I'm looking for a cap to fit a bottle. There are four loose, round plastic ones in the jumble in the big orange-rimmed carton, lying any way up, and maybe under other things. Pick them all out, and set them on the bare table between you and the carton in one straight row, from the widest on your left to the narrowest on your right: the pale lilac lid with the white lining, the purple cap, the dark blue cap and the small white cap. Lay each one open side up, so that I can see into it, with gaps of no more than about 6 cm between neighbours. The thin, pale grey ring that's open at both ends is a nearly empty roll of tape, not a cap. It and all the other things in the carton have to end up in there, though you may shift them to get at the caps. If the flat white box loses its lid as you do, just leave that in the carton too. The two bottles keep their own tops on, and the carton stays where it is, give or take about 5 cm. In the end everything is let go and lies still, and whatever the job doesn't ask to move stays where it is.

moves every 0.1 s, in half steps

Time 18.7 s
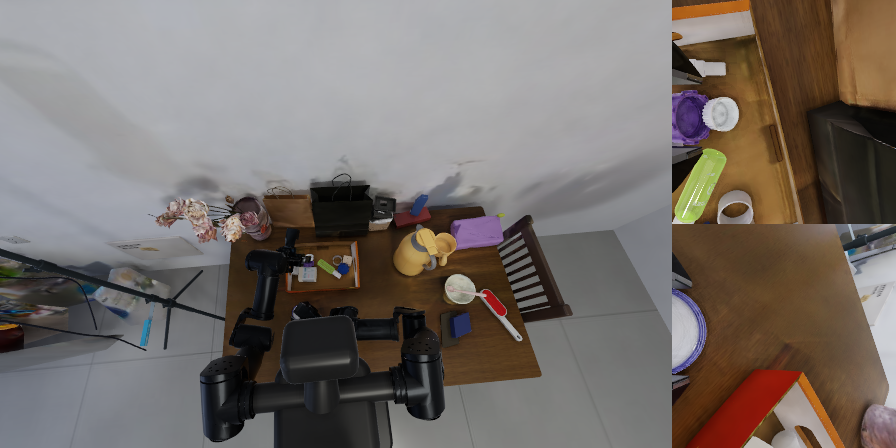C565 R453819294438566542558502581072e563744264 L460799350526591534596481478050e431743262

R500502498500500500511
hold
hold
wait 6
R504480498 L506514504500492506500
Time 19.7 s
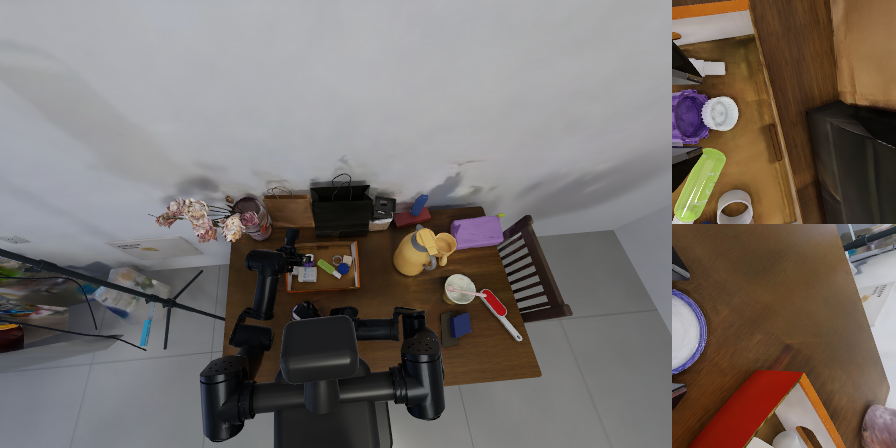C565 R453818294438566543558502581079e564744264 L460799351524591534596483478050e431743263

R509460493 L513526507501486512500
R524442494 L523540508499486508500
R536434499 L513554513499488508500
R528454504 L511538509498492506500
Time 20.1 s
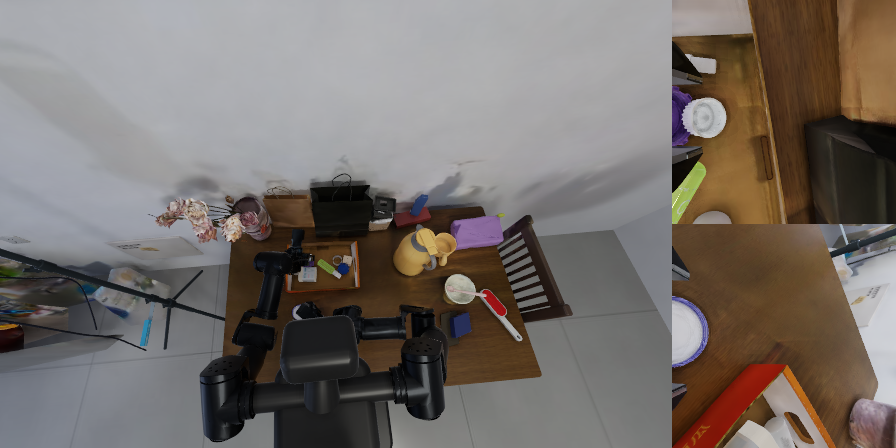C565 R457809292438566542558503581079e570742265 L462806353516592537599488487050e434742263

R539470511500500498500 L511530507
R558474517500502498500 L507530513
R564474523 L505534512e480486522
R564474523500504498500 L503526508e476486520
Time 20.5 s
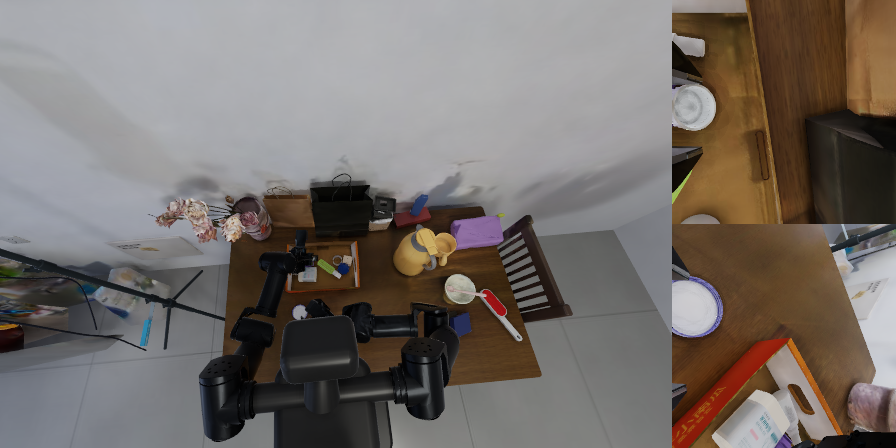C565 R466804294439567543559502581079e579738266 L466813355516592536599488489050e433741266

R566472523e557472487 L491520507
R566474525500502498500e555472486 L500514506
R566480519500504496500 L502512504
R557480513 L502508504e485490511
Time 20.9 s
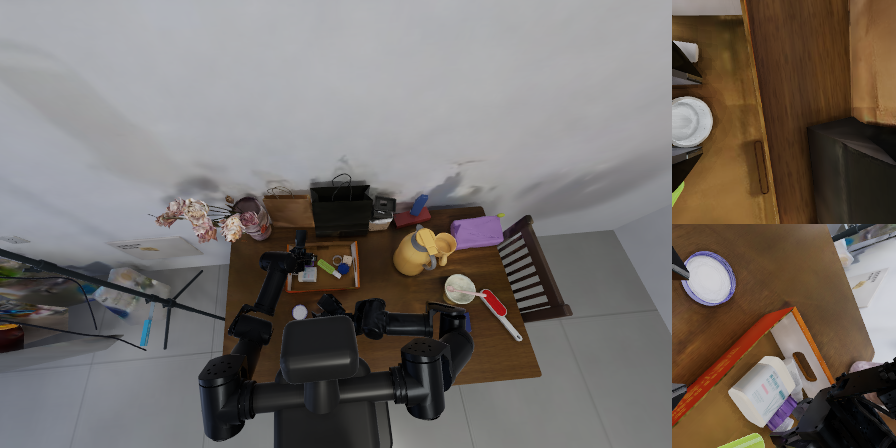C565 R480798299441568544561502579079e591731264 L465816356515592536599489489050e431739269

R549482514 L504506504e481490512
R541486513500502498500 L492506503
R527488512 L496504500
R521488508
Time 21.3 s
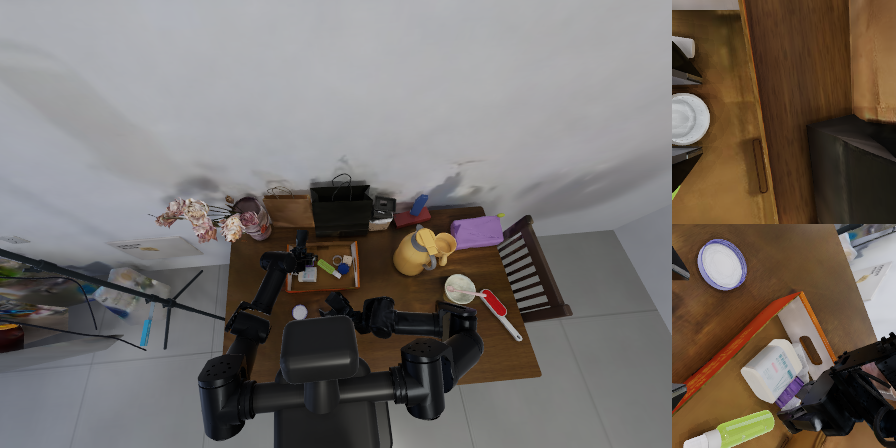C565 R487796300442569544562501579079e596727263 L465817357514592536599489488050e428738270

R519490509
R519490509 Le483492507
R517492507 Le479490510
R515492507 L492502501
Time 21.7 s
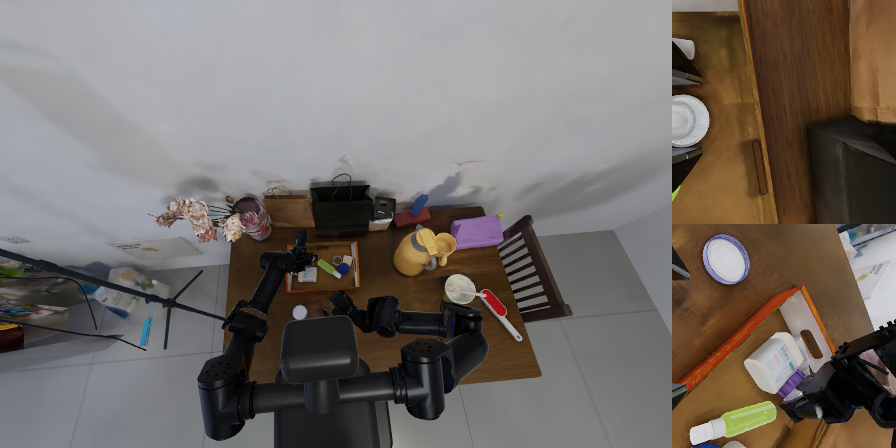C565 R490795301442568544562501579079e599725263 L465817357514592536599490488050e426737271

R515492507
R515490507500502500500 L506500498
R510492505
R504494504 Le485492507
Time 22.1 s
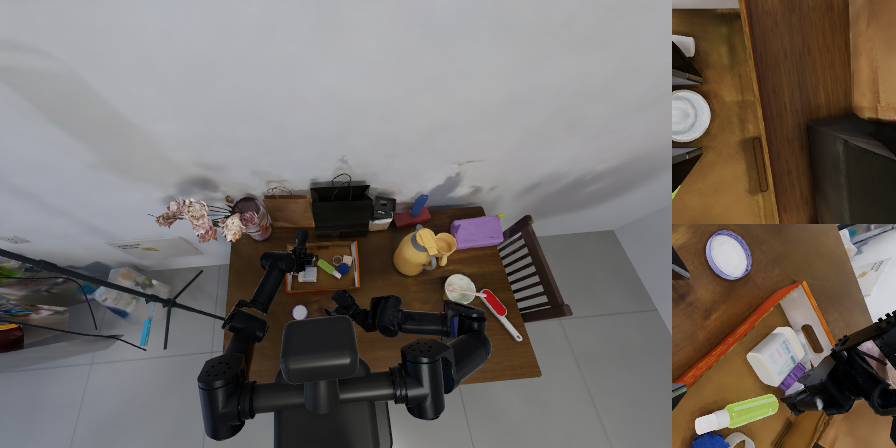C565 R492794302443569545562501578079e600723262 L465817357514592536599489488050e426737271

R500496502 Le487492507
R500496502 L492500503
R500496502
hold
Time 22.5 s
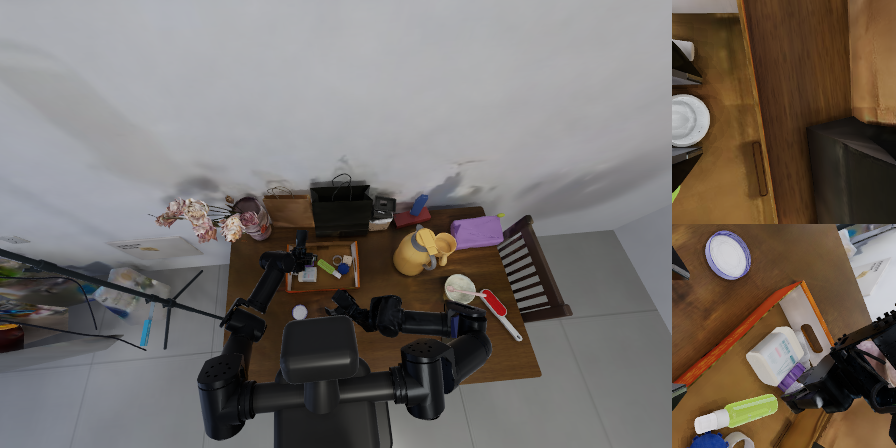C565 R492794302443569545562501578079e601723262 L465817357514592536599490488050e425736272

hold
hold
hold
hold
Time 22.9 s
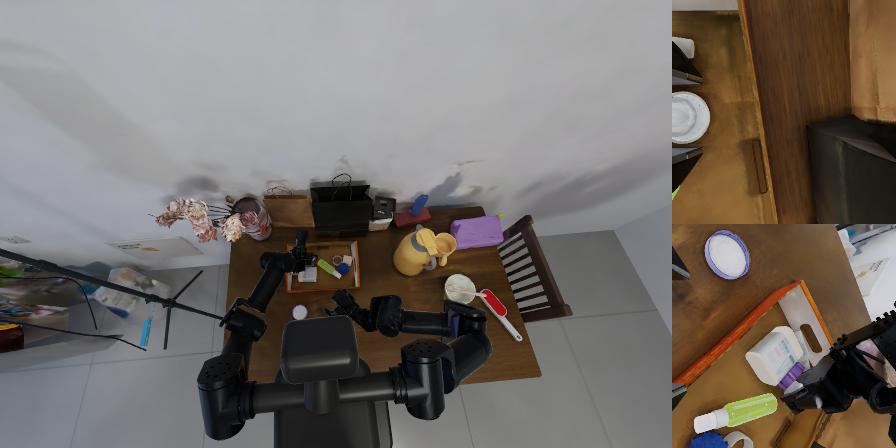C565 R492794302443569545562501578079e601723262 L465817357514592536599489488050e425736272

L500500500500500500494
L500500500500500500494
L500500500500500500487
L500500500500500500487
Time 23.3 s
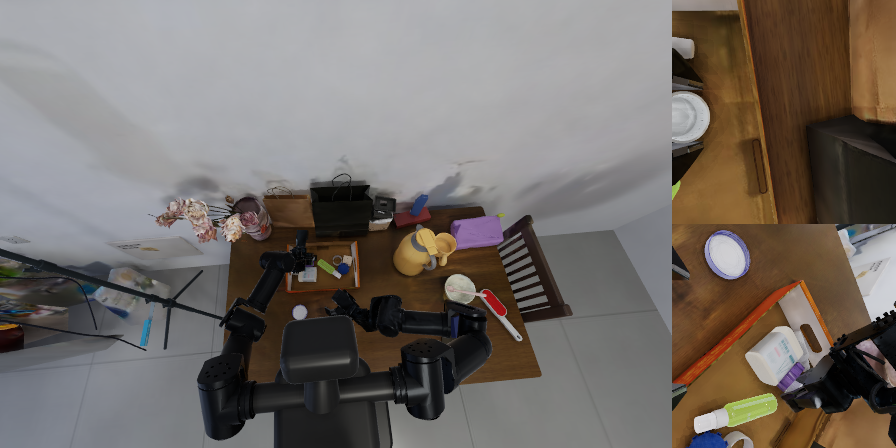C565 R492794302443568545562501578079e601723262 L465817357514592536599489488041e425736272

L500500500500500500487
L500500500500500500487
L500500500500500500494
L500500500500500500494
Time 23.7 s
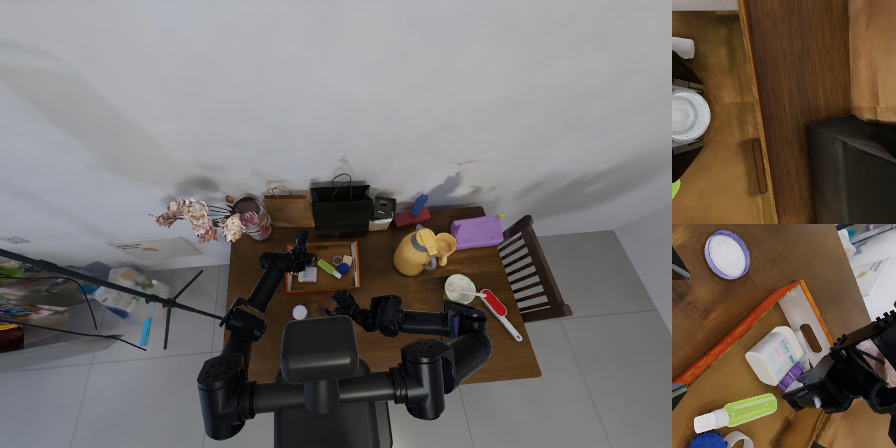C565 R492794302443568545562501578079e601723262 L465817357514592536599489488039e425736272

L500492498500500500494
L500484498500500500504
L500460498
L500442494
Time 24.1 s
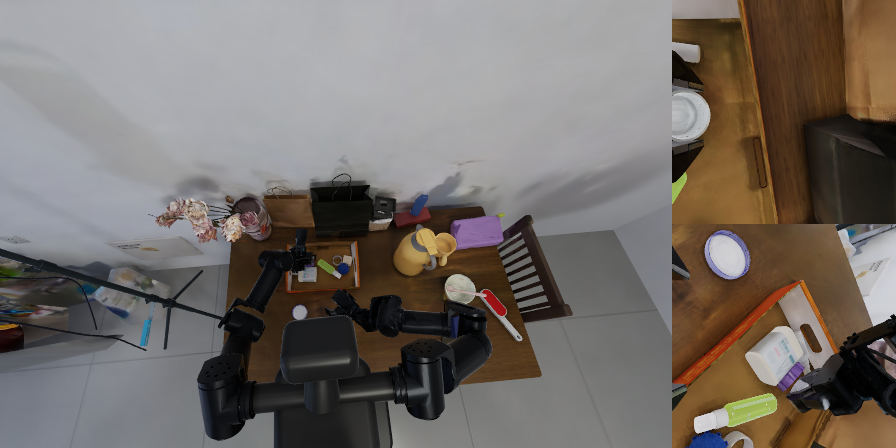C565 R492794302443568545562501578079e601723262 L464812356513592536599490488039e423736271

L498422496
L498414494e476496498
L498426498e474492502
L494440500
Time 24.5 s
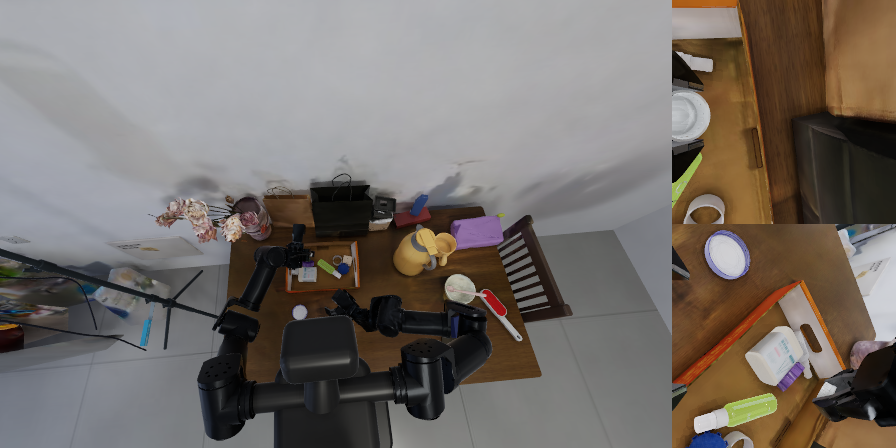C565 R492794302443568545562501578079e601723262 L464797355514592536599490489039e419736271

L500466500
L502486502
L504498500
hold
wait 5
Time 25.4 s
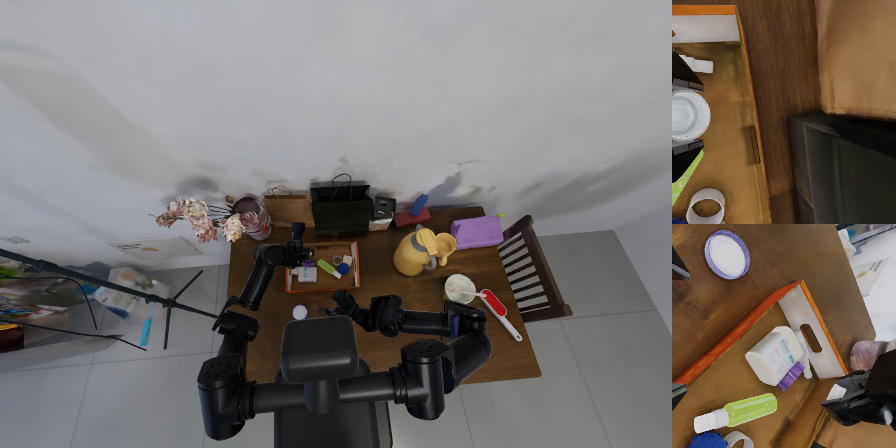C565 R492794302443568545562501578079e601722262 L464794355514592536599490488039e419736270

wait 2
R517494509500506500500 L518502480506506498500
R533488515498512498500 L537502461510512497500
R542484519498516498500 L548508444512516497500
R541482517500516500500 L552510442514518497500e470520456
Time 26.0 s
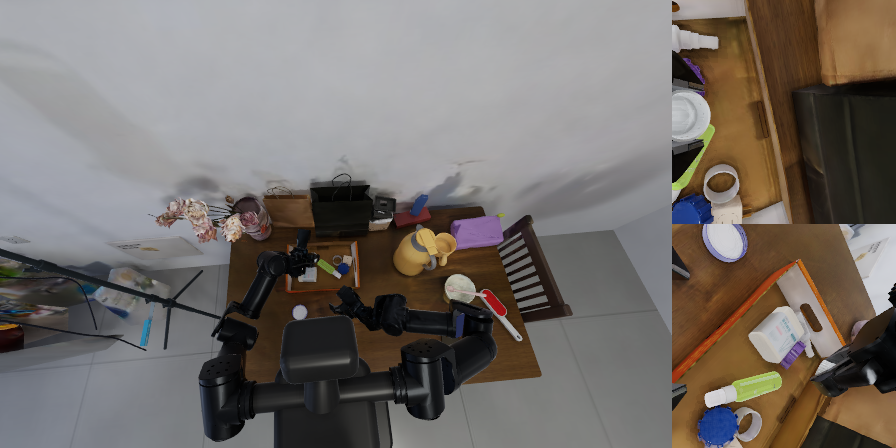C565 R499791305447569549569501572079e604720261 L472793348520588542597488479039e417739264

R543482517500516500500 L552510442514518497500e468516456
R529492508498510498500 L529510460506512500500
R527490510500510498500 L531506461506510498500
R535486513500514500500 L541504455512512497500
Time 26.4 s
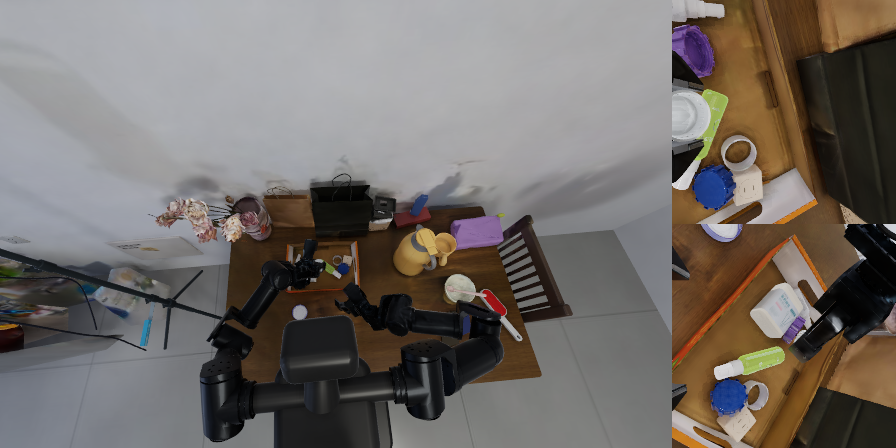C565 R505788308452569554575501566079e607716260 L479794341525585547595488470039e414742258

R543484517498516500500 L553508440514516495500
R529492510498510498500 L535510457506512498500
R527490512500510498500 L531508459506512500500
R535486513500514500500 L541504457512514497500
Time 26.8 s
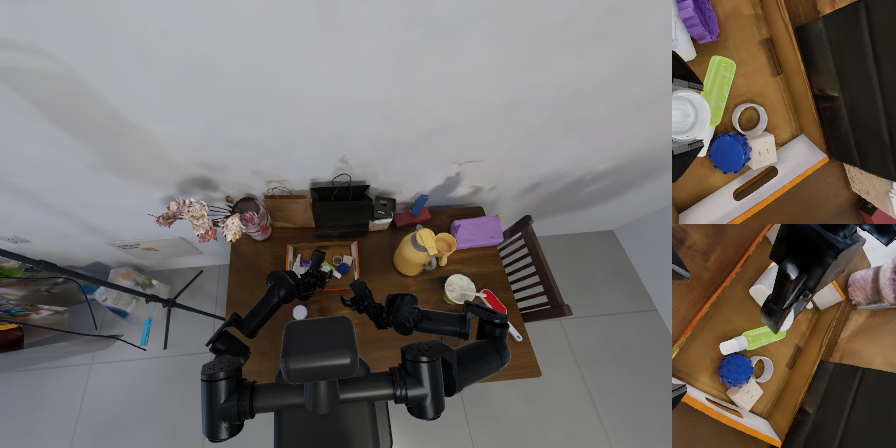C565 R511786311457570557580501560079e610713258 L486794334530581550592489462039e412743253

R543482517500516498500 L553506440514516495500
R527492508498510498500 L533508457506510498500
R525490512500510500500 L535508457506512498500
R535486515498514500500 L541504455512514497500
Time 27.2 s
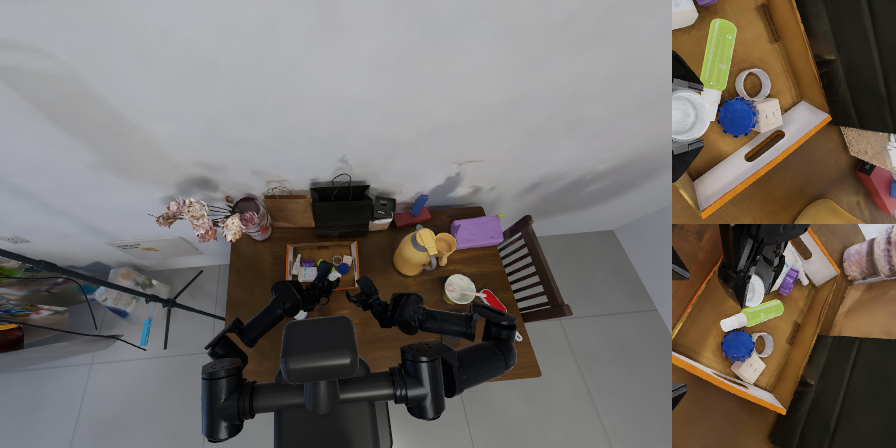C565 R519783314464571560586501551079e612709257 L496795325538575554587490452039e411745248

R545482516498516498500 L553508438512518497500
R527488512500510498500 L533508457506510498500
R527490512500510500500e507490487 L533506459508510497500
R535486513500514500500 L541504455512514497500
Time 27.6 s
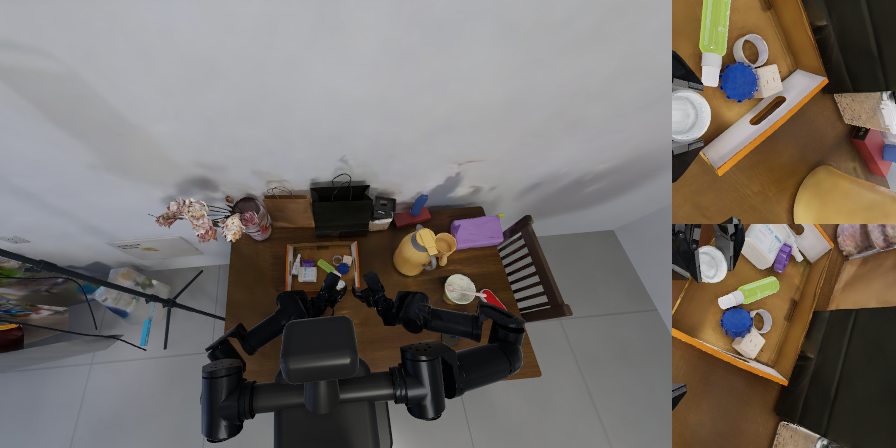C565 R525779318470571563590500543079e615705255 L504795317544570556583493444039e410746244

R545484516500518498500 L555508435512518495500
R527492508498510498500 L533506459506510498500
R519492507500506500500 L533510457506512498500
R521492508500508500500 L542506454512514497500
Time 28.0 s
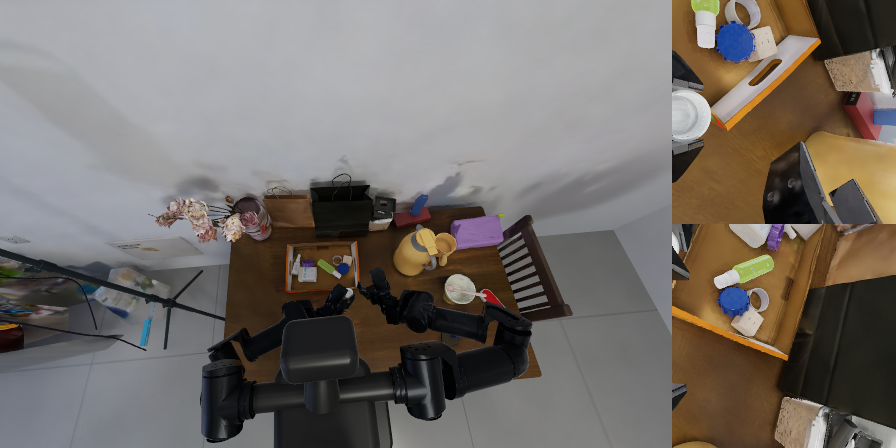C565 R531777320475572565593500536079e616702254 L512795308551564557577495436039e410746241

R527490510498510500500 L551510440512516497500
R516494505500506500500 L544530444510514497500
R506498504 L538550453508514497500e518510474
L520566468502508500500e518510476
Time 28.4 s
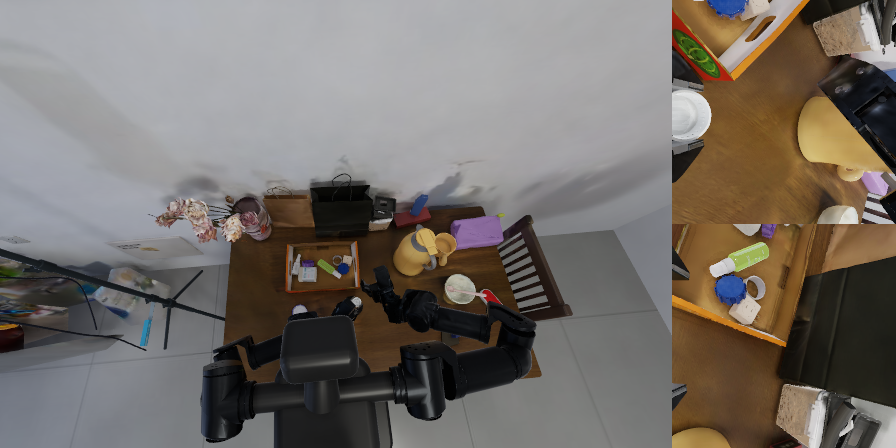C565 R534776321478572566595500532079e617700254 L520800301558558557571499429039e412748238

L507564483
L498554494
L498540496
L500534496
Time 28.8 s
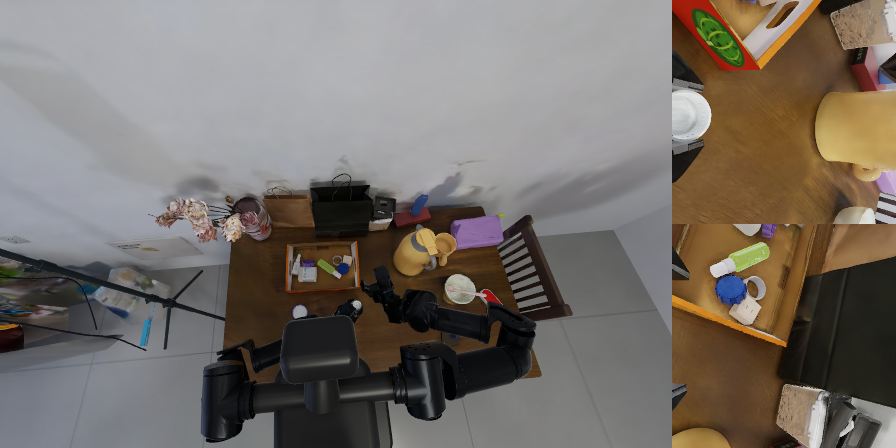C565 R534776321478572566595500532079e617700254 L520810299558559557570499429039e415749237

L500530496
L500526496
L500520496
L502518496
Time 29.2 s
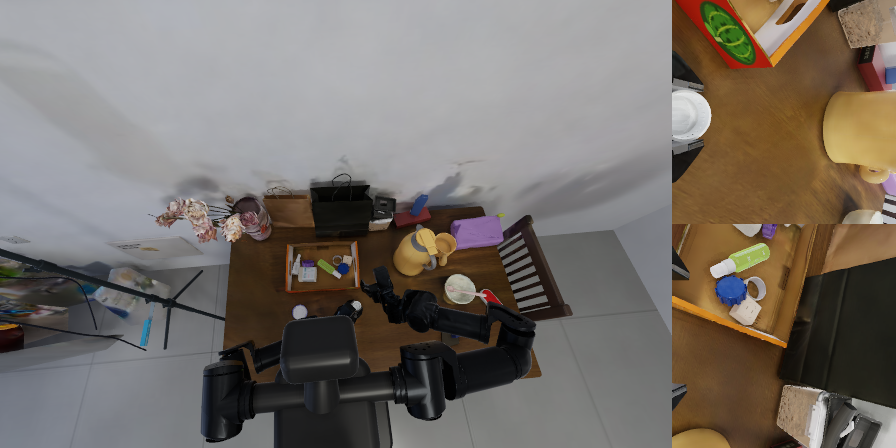C565 R534776321478572566595500532079e617700254 L520814299558559557570499429039e416749236

L500514496
L500516496
L500516496
L500514496
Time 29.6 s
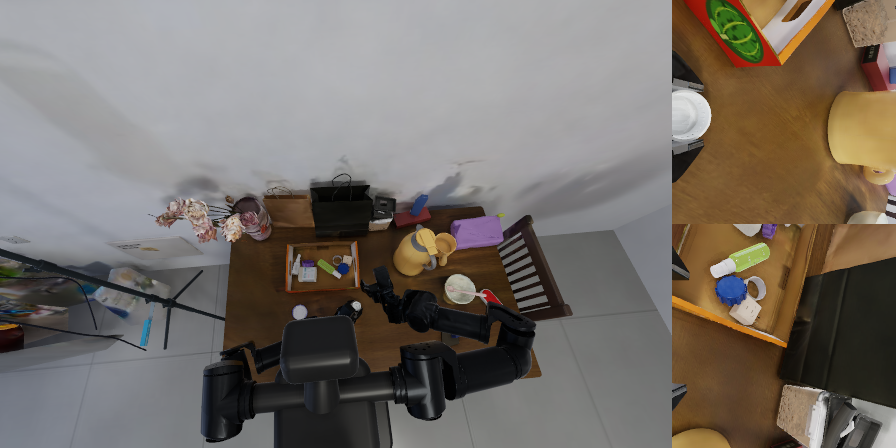C565 R534776321478572566595500532079e617700254 L520817299558559557570499429039e417749236

L500508496500500500514
L500504496500500500514
L502504496500500500511
L500502496
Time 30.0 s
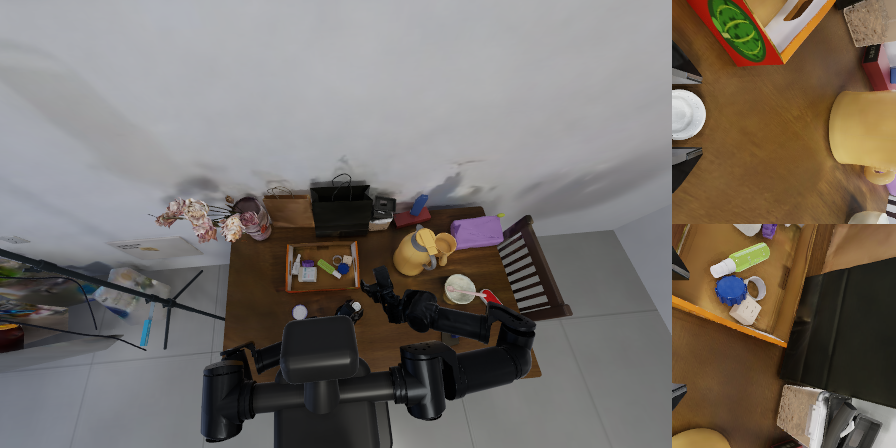C565 R534776321478572566595500532079e617700254 L520817299558558557571499429051e417749236

L500502496
hold
hold
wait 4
L494480494
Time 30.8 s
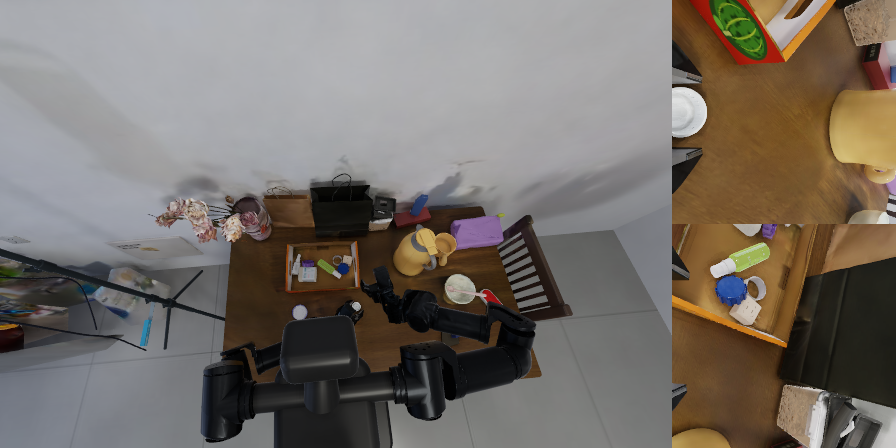C565 R534776321478572566595500532079e617700254 L520817298558559557571499429052e417749236

L489460489
L479440494496498500515
L470430498494494502516
L460438525492486505511
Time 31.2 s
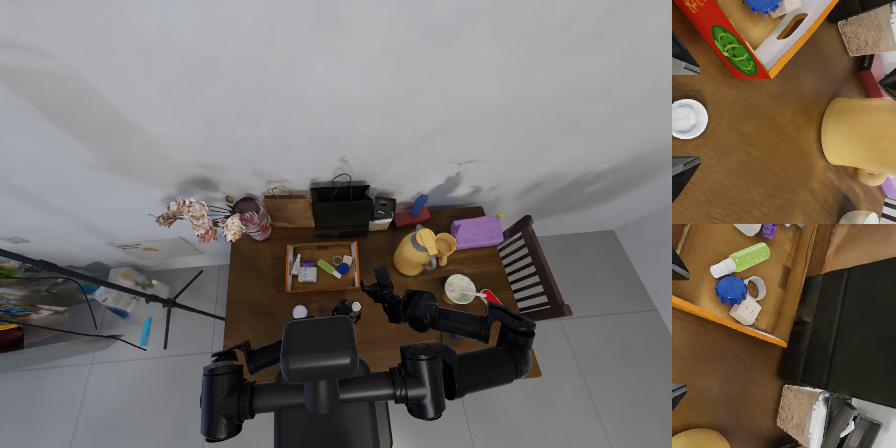C565 R534776321478572566595500532079e617700254 L516808296556561556572498431065e411748235

L455458542487480507500
L461472543489482507500
L461472545491482507500
L456472548487480507500
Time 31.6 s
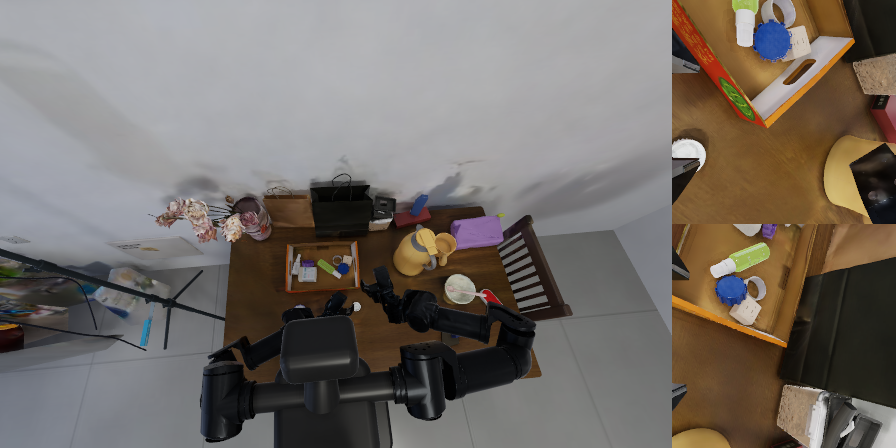C565 R534776321478572566595500532079e617700254 L506802304543571556581496442067e411748236

L464472547489482507500e522506500
L462476549489482507500e530508504
L456480548485478507500
L458482548489482507500
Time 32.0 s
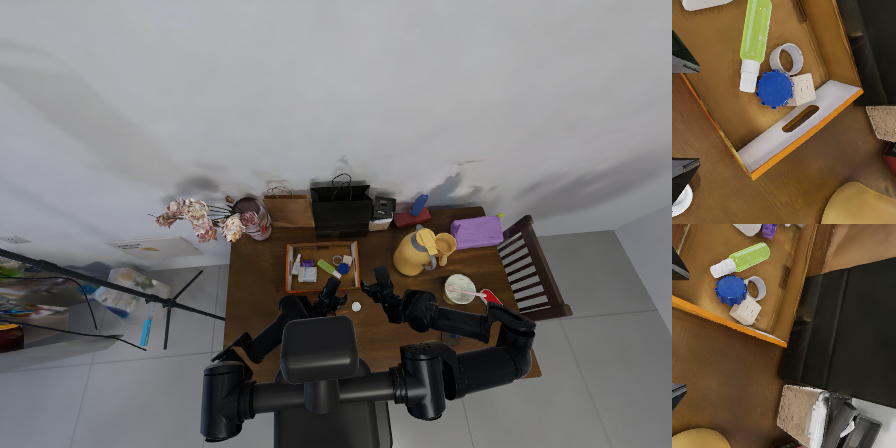C565 R534776321478572566595500532079e617700254 L498798312531579553588496454067e416749238

L460488547488482505500
L450492552487478507500
L456492550489480507500
L458494550489482507500
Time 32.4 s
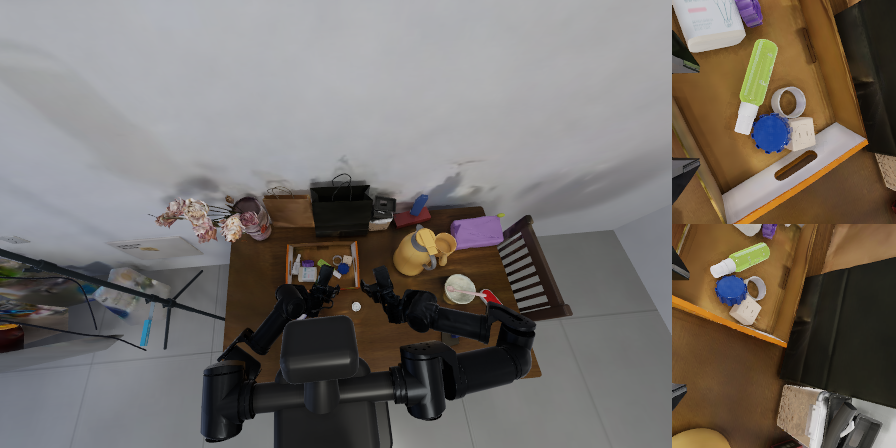C565 R534776321478572566595500532079e617700254 L489797320520585548594497466067e421749242

L452496552485480509500e516490549
L458496548489480507500e502486550
L454496552489482509500
L450498552485480509500
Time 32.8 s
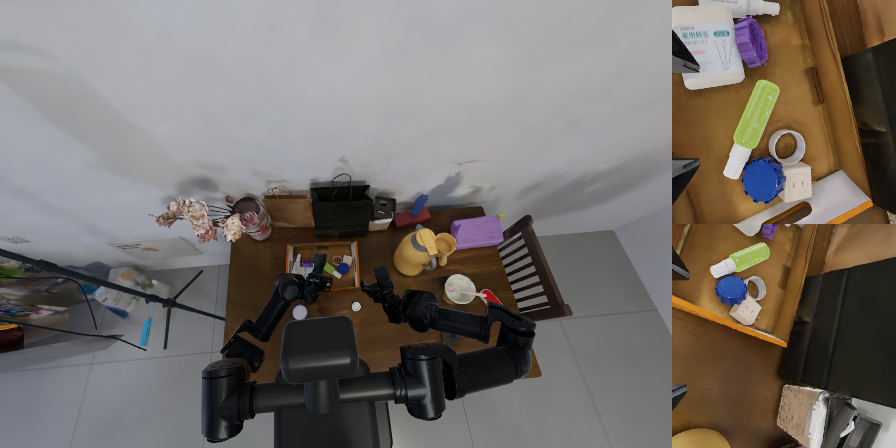C565 R534776321478572566595500532079e617700254 L479798328508591541598501479067e424747251

L458494550489482507500
L463494543490484505500e492478549
L465496539488484505500e482474552
L459496539491486509500
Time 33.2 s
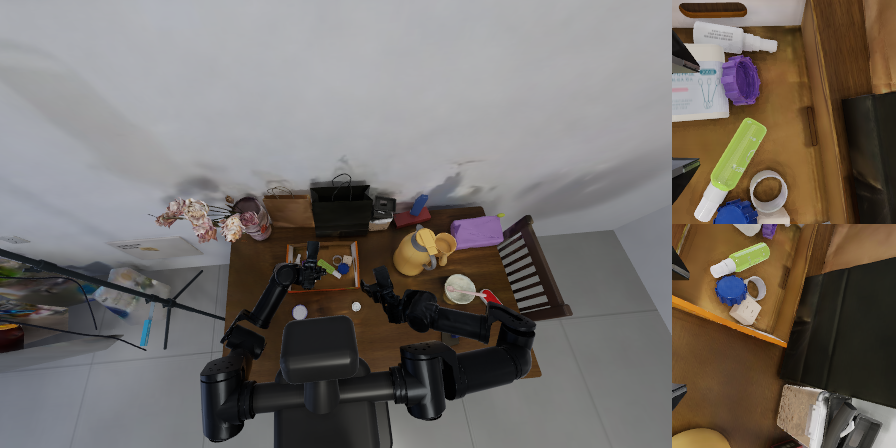C565 R534776321478572566595500532079e617700254 L473798335500594534599503490067e424744259

L472496530493490507500
L486496521496494502500
L489496519498494500500e480482526
L489496515496494502500e476480528
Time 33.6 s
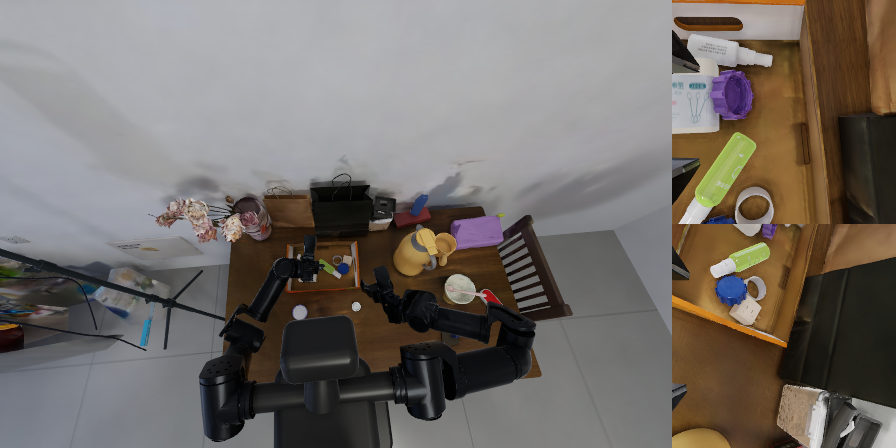C565 R534776321478572566595500532079e617700254 L468797339496595529600505496067e423741264

L481498516496496506500
L487498515498496502500
L489498513498496502500
L489496513496496502500e484480523
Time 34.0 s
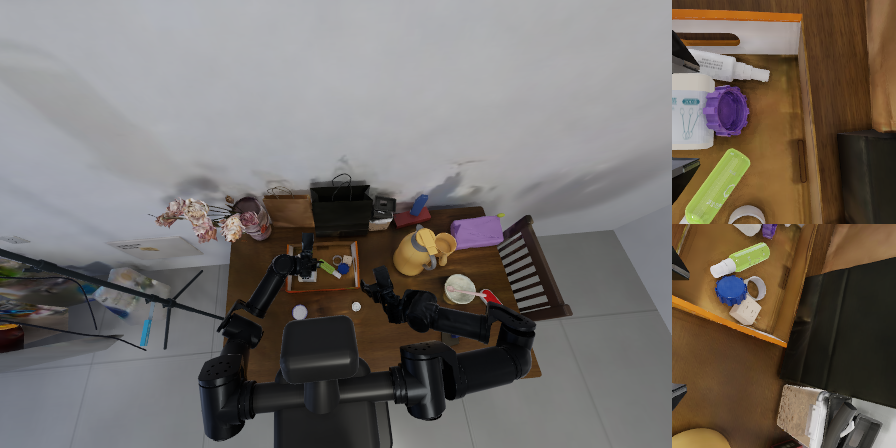C565 R534776321478572566595500532079e617700254 L466798341493596527600508499067e422738267

L493496515496496500500e480478526
L489496513
L496498504
hold
